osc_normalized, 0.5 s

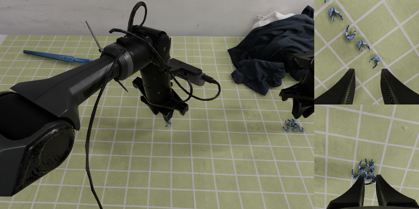R 426 -326 48, 1 -1 -100, 13 -99 1, 15. L 431 6 44, 12 -12 -99, -65 -76 1, 28. Camera 11 18 525, 68 0 -73, 0 -100 -1

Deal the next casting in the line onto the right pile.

[0.006, -0.056, -0.025, 0.000, 0.000, 0.000, 1.00, -0.013, -0.049, -0.036, 0.007, -0.004, -0.006, 0.43]
